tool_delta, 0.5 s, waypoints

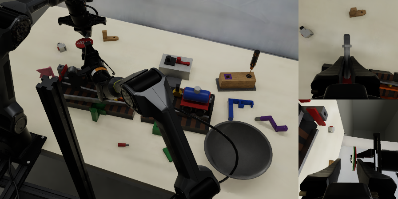R -215 811 849, -43 18 88, -9 -98 16, 31. L -224 806 956, 9 97 25, 99 -7 -7, 12. Camera 960, 0 78 63, 100 0 0

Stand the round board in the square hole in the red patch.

R500507501497500500499 L500500500500500500488
